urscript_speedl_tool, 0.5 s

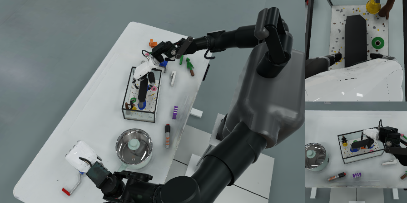R -49 913 619, 1 86 -52, -99 8 11, 51, tips -29 90 192, -31 171 206, -32 117 142, -51 122 141, -69 129 139. L -240 801 258, -10 90 42, -76 -34 55, 42, tips 11 93 200, 12 164 210, 20 115 147, 38 118 146, 56 125 146. Camera 1002, 0 86 51, 100 0 0

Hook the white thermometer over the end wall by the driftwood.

speedl(in_tool([0.011, -0.003, -0.019, 0.01, -0.01, 0.01]), a=5) # right
rq_move(109) # right
set_thumb([0.000, -0.002, 0.000]) # right
set_index([0.000, 0.000, 0.000]) # right
set_middle([0.000, 0.000, 0.000]) # right
set_ring([0.000, 0.000, 0.000]) # right
set_little([0.000, 0.000, 0.000]) # right
speedl(in_tool([0.000, 0.000, 0.000, 0.00, 0.00, 0.00]), a=5) # left
rq_move(135) # left
set_thumb([0.000, 0.000, 0.000]) # left
set_index([0.000, 0.000, 0.000]) # left
set_middle([0.000, 0.000, 0.000]) # left
set_ring([0.000, 0.000, 0.000]) # left
set_little([0.000, 0.000, 0.000]) # left
